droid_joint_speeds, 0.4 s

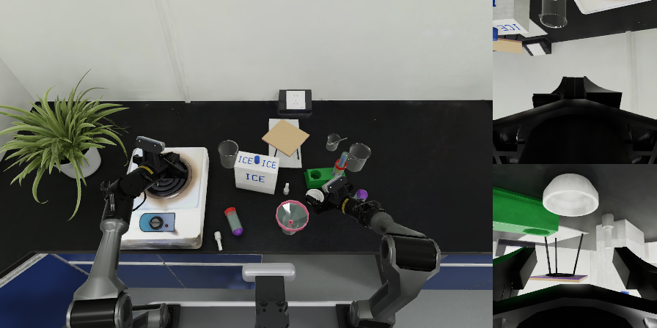R joints -7 100 -41 -73 -37 43, 399 -224 89, 69 48 -54, -58 82 -1, 85. L joints 4 77 -68 -39 35 46, 398 245 301, 81 -31 -50, 35 94 0, 0. Camera -117 17 998, 57 1 -82, 0 -100 -2

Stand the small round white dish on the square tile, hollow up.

[0.02, 0.12, 0.02, 0.16, -0.01, -0.21, 0.00, 0.00, 0.00, 0.00, 0.00, 0.00, 0.00, 1.00]
